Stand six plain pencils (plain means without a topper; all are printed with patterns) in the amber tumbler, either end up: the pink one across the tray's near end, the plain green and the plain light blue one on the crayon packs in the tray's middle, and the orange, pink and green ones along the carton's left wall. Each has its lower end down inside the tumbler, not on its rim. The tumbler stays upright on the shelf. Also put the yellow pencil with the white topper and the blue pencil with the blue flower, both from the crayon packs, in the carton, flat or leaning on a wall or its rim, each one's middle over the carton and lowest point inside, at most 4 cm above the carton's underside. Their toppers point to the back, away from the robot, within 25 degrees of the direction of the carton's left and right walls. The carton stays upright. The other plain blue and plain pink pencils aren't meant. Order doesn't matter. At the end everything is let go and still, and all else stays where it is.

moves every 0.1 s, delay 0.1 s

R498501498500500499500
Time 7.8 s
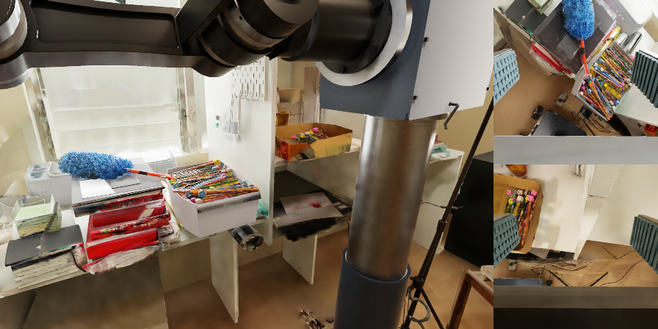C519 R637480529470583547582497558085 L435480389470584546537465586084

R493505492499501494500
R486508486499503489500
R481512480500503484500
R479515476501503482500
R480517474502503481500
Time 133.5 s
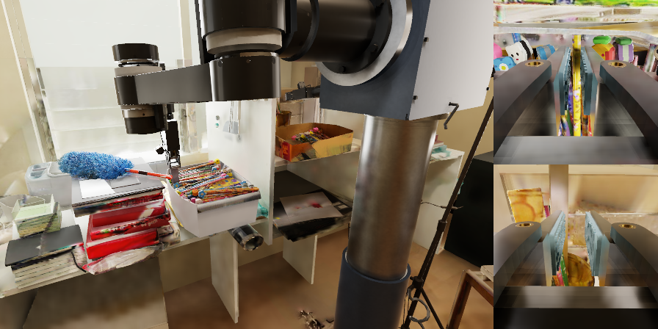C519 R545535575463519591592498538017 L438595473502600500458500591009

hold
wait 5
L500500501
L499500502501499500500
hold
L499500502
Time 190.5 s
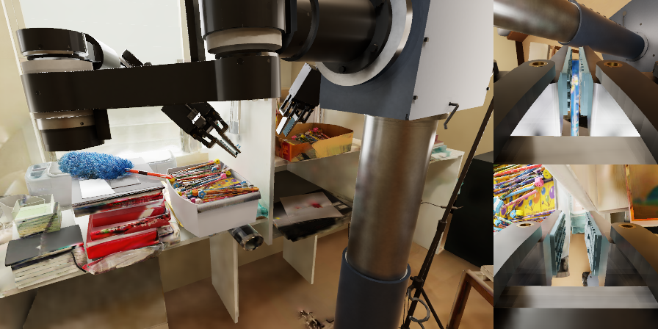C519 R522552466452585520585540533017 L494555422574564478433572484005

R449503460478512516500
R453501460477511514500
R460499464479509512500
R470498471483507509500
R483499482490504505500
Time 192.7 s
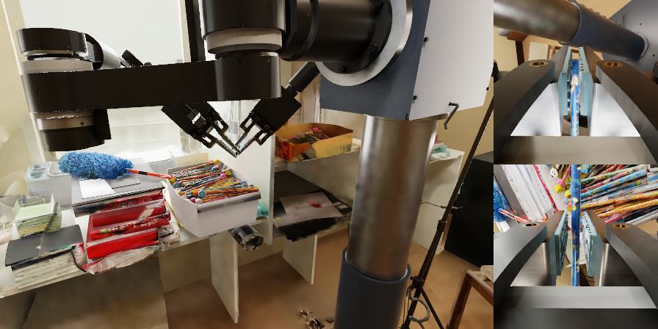C519 R492559446433574498574567489012 L494555422574564478433572484005

R500500500500500500495
R500500500500500500495
R500500500500500500495
R500500500500500500495
R500500500500500500495
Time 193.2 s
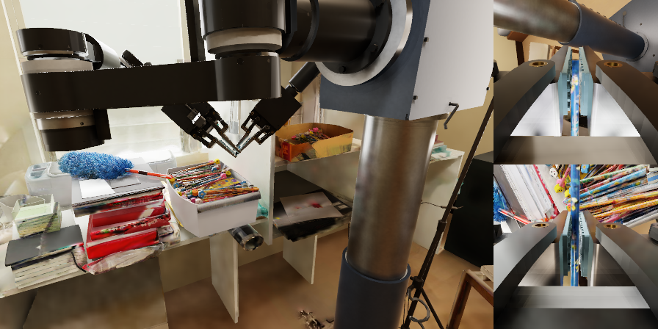C519 R492559446433574498574567489006 L494555422574564478433572484005

R500500500500500500507
hold
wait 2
L500500500500500500514
L500500500500500500508
L500500500501500500506
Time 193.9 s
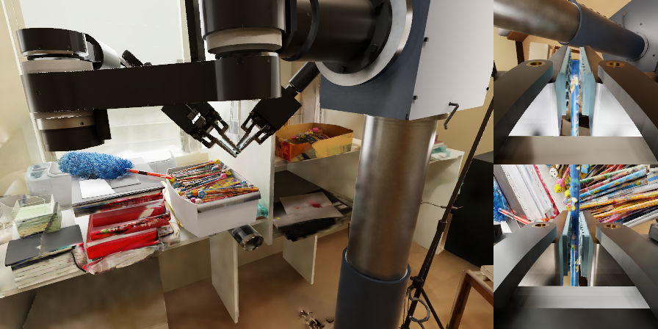C519 R492559446433574498574567489006 L494555422574564478433572484013

hold
hold
hold
L496496501
L492493502
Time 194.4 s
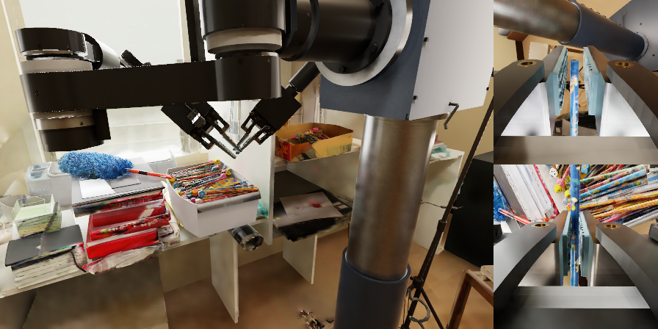C519 R492559446433574498574567489006 L493554422574564479433572484013

L494495502
L495496502
L494495502
L494495501
R502495500 L494494498
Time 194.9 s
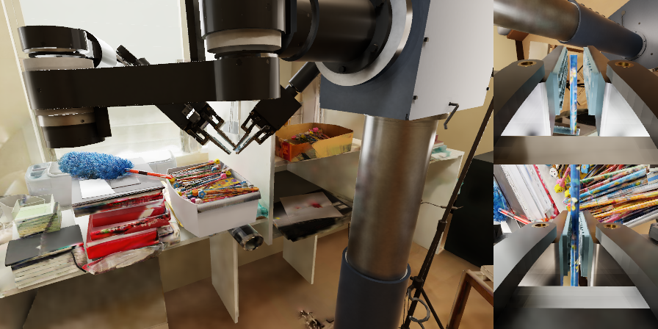C519 R492559446433574498574567489006 L490552423574564479433572484013

R503489500 L494492495
R504487501 L493491493
R504487501 L492491493
R504487501 L492491493
R504487501 L493492493
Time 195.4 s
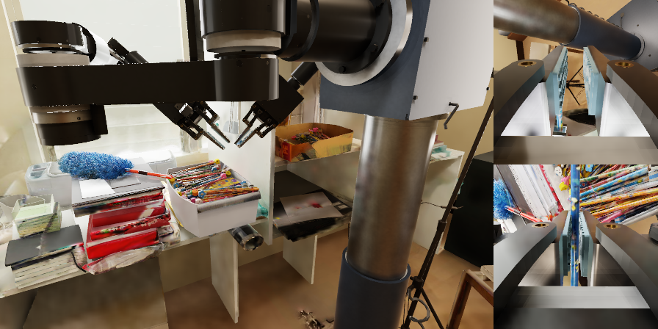C519 R493553445432574498573567489006 L486547420574564479433572484013

R502493500 L496495496
L499498499
hold
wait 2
R504501501500500499500
R513504504501498496500
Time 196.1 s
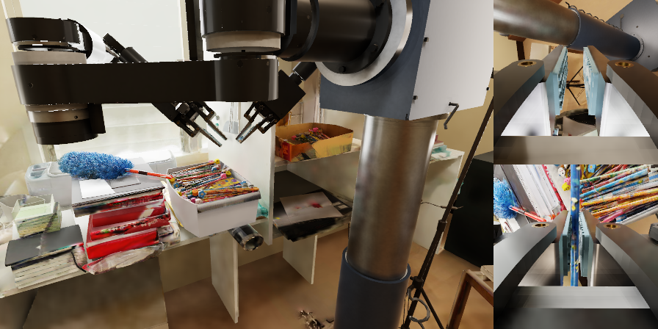C519 R494551445433574498574567489006 L485546419574564479433572484013

R524507506502495492500
R536508507503493488500
R546507505503490486500
R553504501502488486500
R557500497500486485500
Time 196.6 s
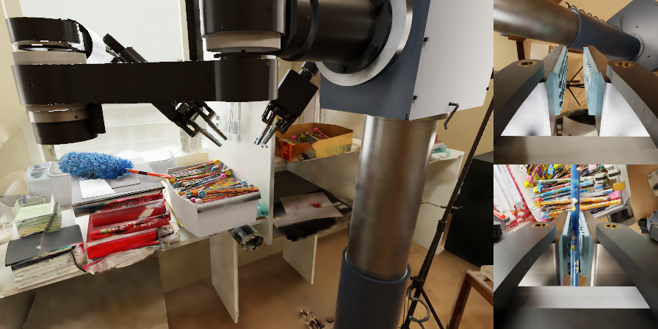C519 R515555447451587493587550506006 L485546419574564479433572484013

R559496493498484485500
R557492490497484487500
R553489488496485490500
R545488487495486492500
R533489490496489494500
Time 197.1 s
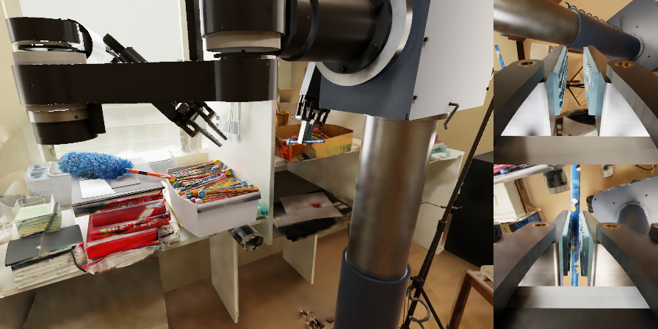C519 R543551442475594477590531531006 L485546419574564479433572484013

R519492494498494497500
R508497498
hold
hold
hold
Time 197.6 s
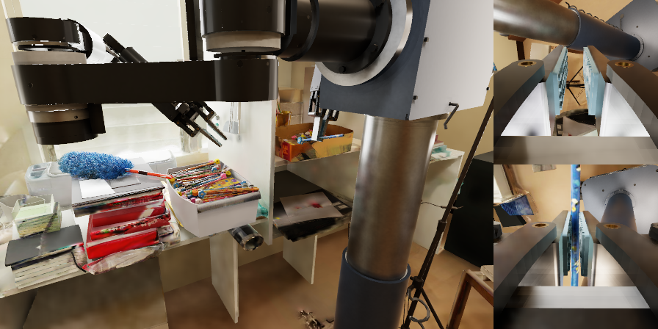C519 R548550440479594474589529535006 L485546419574564479433572484013

hold
R495500508501500500500
R484502530505499501500
R473504559510498501500
R469506584514498500500
R473507599516498498500
R482507604516499495500
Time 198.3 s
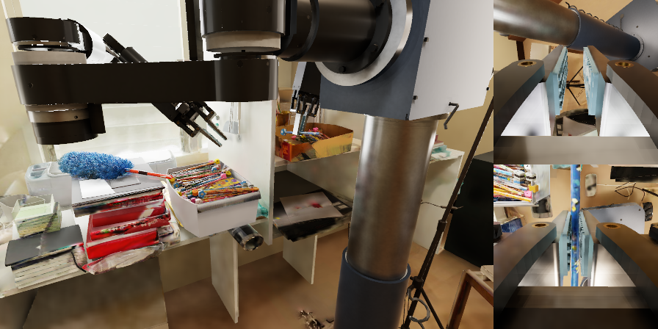C519 R537551469479597490587523543006 L485546419574564479433572484013

R493507600515499493500
R504507588512500492500
R509506567509501492500
R508504540505500494500
R503501515
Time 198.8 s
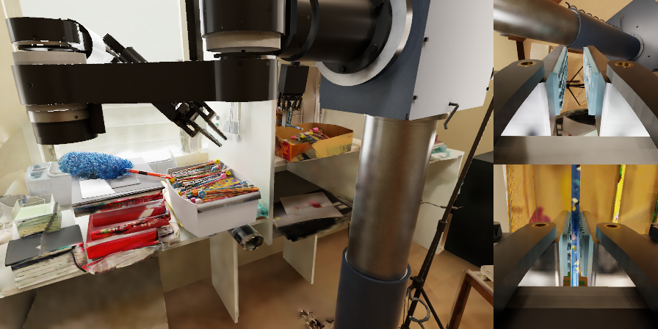C519 R536554514492599512588502547006 L485546419574564479433572484013

R501500502
hold
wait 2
R500506501
R500511501
R500513500
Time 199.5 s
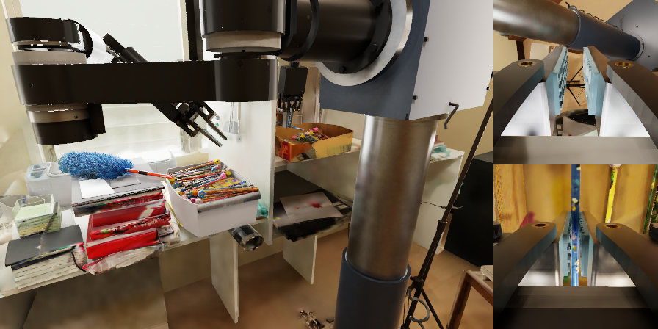C519 R537556515493599512588500548006 L485546419574564479433572484013

R500514500
R500514500
R500513500
R500513500
R500514500
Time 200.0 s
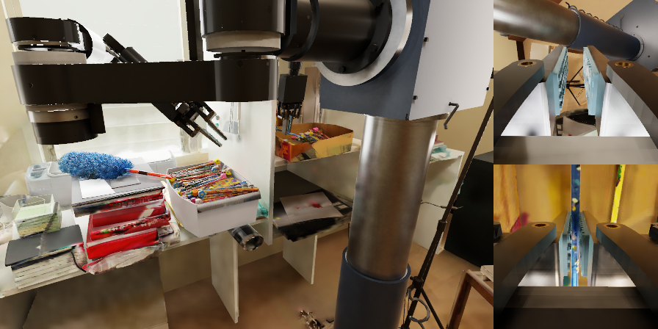C519 R537563515493599512588500548006 L485546419574564479433572484013

R500514500501501501500
R500513500
R500513500
R500514500
R500514500
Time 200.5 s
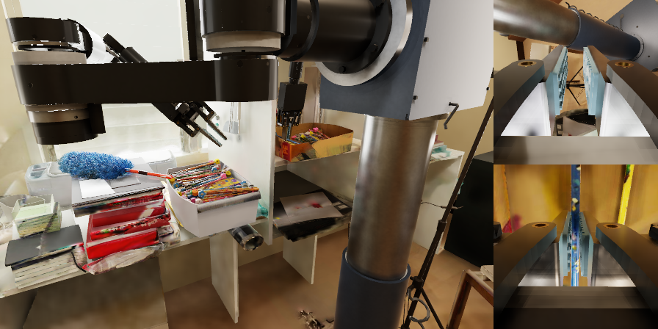C519 R537569515493599513588500547006 L485546419574564479433572484013

R500513500
R500512500
R500511500
R500506500500500500514
R500502499500500500513
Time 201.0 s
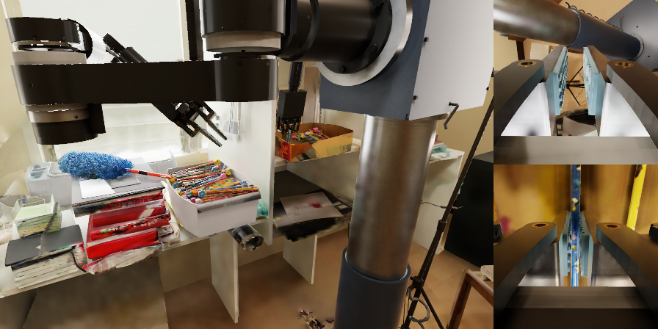C519 R537575515493599513588500547007 L485546419574564479433572484013

R500500500500500500511
hold
hold
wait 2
R500494499
R500489500
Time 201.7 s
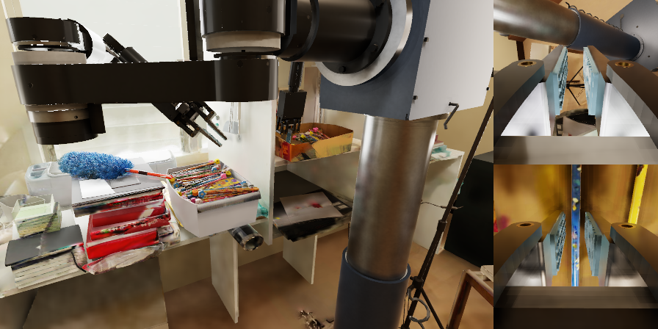C519 R537575515492599513588500547017 L485546419574564479433572484013

R499487500
R500487500
R500486500
R500486500
R500487500
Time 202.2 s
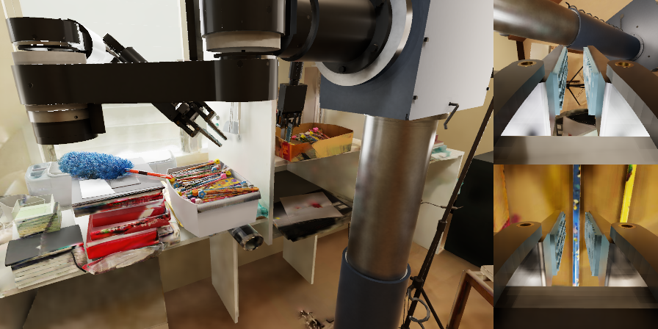C519 R537569515492599513588501547017 L485546419574564479433572484013

R500487500
R500492500
R500497500
hold
hold
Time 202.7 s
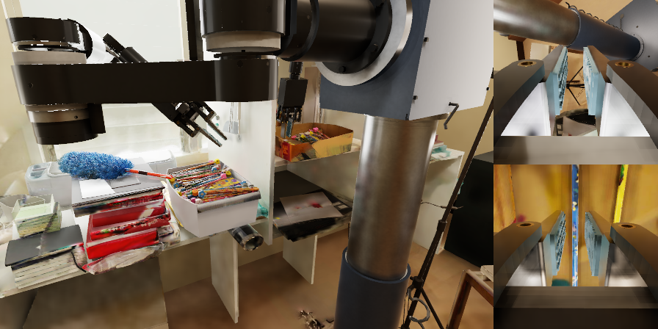C519 R537565515492599513588501547017 L485546419574564479433572484013

L499505504501501501500
L497517514505505505500
L494531526510510510500
L492543539514515514500
L489550549517521517500
L487551557519526519500
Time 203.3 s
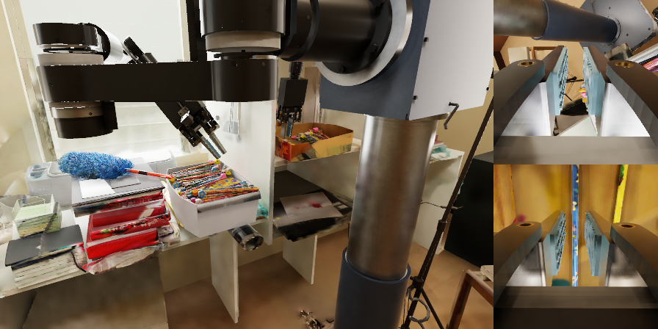C519 R537565515492599513588501547017 L482560432559578479422561510013

L487548562519529521500
L487541565519531522500
L489532565517532521500
L493523561514531519500
L497514553511527517500
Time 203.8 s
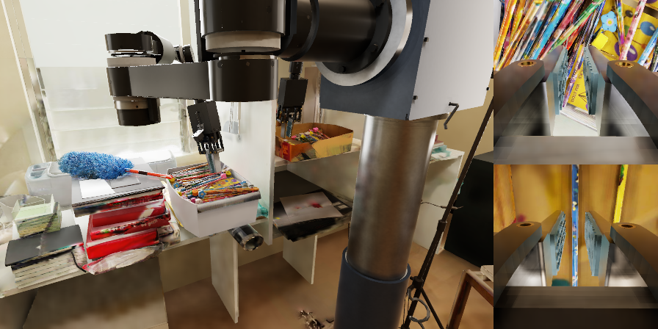C519 R537565515492599513588501547017 L474582465515598489429518568013

L499507540509521513500
L501503524505512507500
L500501509502504503500
L500500502
hold
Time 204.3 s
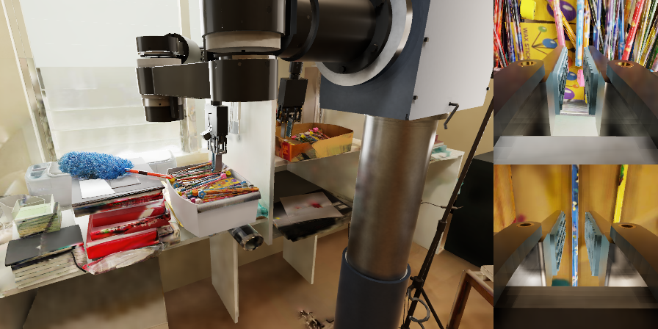C519 R537565515492599513588501547017 L474585479497600499448500586013

hold
hold
L501506501499501501495
L501511501498501501495
L503513501498501502495
L502513501499501502495
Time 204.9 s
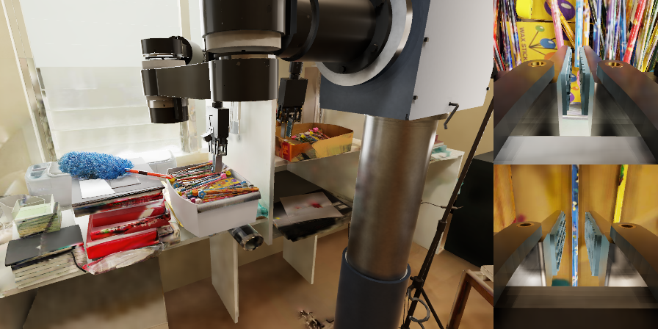C519 R537565515492599513588501547017 L474587479496600497449500586006

L502514500499501501495
L501513500
L501510500
L500507500
L500505500
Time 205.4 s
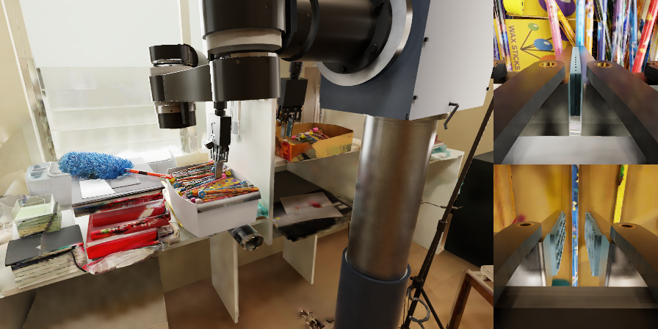C519 R537565515492599513588501547017 L474593479494600496449500586000

L500505500500500500507
L499504502
L497502504
L497501506
L497501506
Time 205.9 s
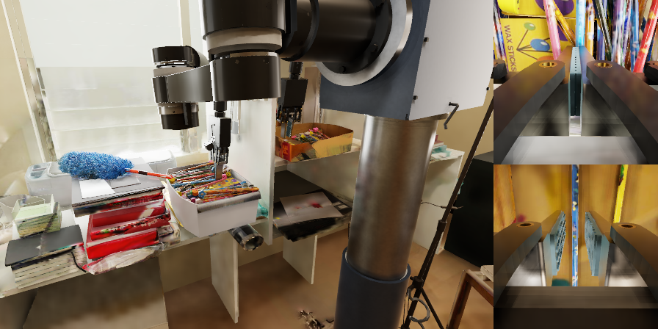C519 R537565515492599513588501547017 L474595480494600495450501586000

L499501502
L501501498
L502501495
L503501494
L501495496
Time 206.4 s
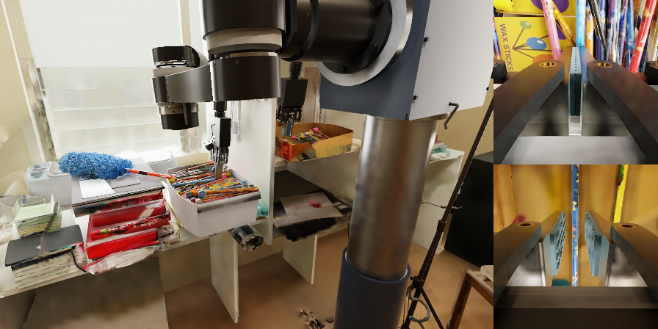C519 R537565515492599513588501547017 L474595480494600497450500586000

L500490498
L498489500501500499514
L497491501501500498513
L496492501501500498511
L496492501501500498500
